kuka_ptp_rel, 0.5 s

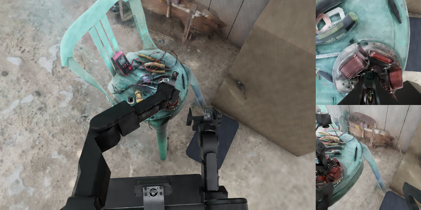R joints 3 4 -2 -114 -5 0 42, 436 -231 120, 93 -1 -36, -1 -100 -1, 99. L joints 62 4 -81 55 66 31 -65, 543 -94 46, 24 -12 -96, -46 -89 0, 12. Camera 63 -8 1180, 36 -2 -93, -5 -100 1

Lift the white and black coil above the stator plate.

R: GRIP(99.3)
L: PTP_REL {A1 2.46, A2 -1.56, A3 0.38, A4 5.58, A5 -0.27, A6 3.24, A7 -3.54}
L: GRIP(11.1)
